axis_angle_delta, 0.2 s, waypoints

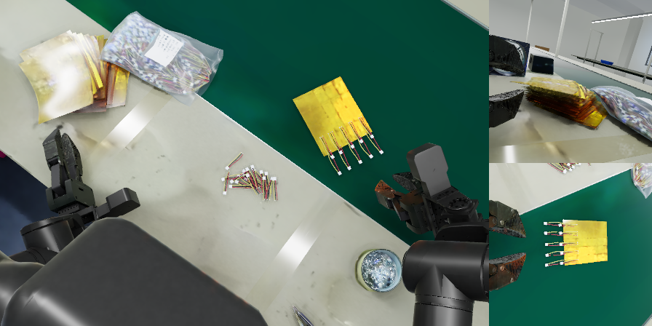R 469 -149 108, 24 44 -87, 88 -48 0, 23. L 164 431 68, 58 79 -20, 8 -30 -95, 25. Camera 155 -38 1164, 17 12 -98, 60 -80 0

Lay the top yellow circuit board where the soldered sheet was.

right position: 0.0 0.0 0.0; rotation: 0.12 0.74 0.66 0.2; gripper: 2.4
left position: 0.9 0.5 -0.8; rotation: 0.86 0.46 -0.24 12.4; gripper: 2.4
